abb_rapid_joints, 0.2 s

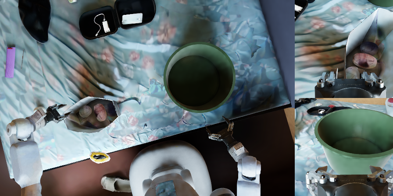R joints -114 76 72 136 19 -33 -38, 290 -335 204, 76 21 -61, 26 -97 0, 103. L joints -33 -27 74 -60 -40 11 71, 563 417 231, 18 -44 -88, -92 -39 1, 46. Camera 445 -63 1488, 5 3 -100, -27 -96 -5
T_ROB_R: MoveAbsJ [-113.6,76.1,71.8,135.6,18.8,-33.2,-37.9], vmax, fine, tool0;
T_ROB_R: g_MoveTo 103.4;
T_ROB_L: MoveAbsJ [-32.7,-26.6,74.4,-59.5,-39.7,11.2,70.6], vmax, fine, tool0;
T_ROB_L: g_MoveTo 46.2;

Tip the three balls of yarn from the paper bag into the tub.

T_ROB_L: MoveAbsJ [-28.2,-29.8,74.6,-57.1,-41.8,9.2,67.3], vmax, fine, tool0;
T_ROB_L: g_MoveTo 44.5;
